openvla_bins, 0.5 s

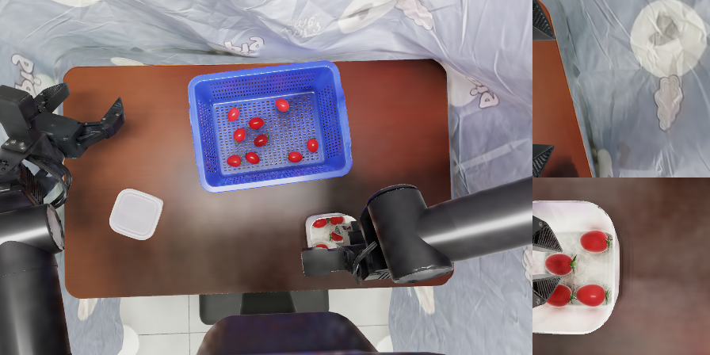R 183 148 737, -3 4 100, -10 -99 3, 26. L -344 -177 619, 17 -76 62, 96 26 5, 103. Camera 788, 3 -2 -100

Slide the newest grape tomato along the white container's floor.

126 115 133 128 129 128 0 128 128 128 128 128 128 255
